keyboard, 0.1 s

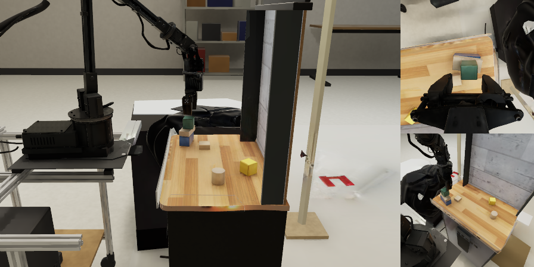R -28 252 894, 1 100 0, 14 0 99, 45. Camera 359, 0 35 94, 100 0 0

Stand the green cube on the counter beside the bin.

> f1 w1
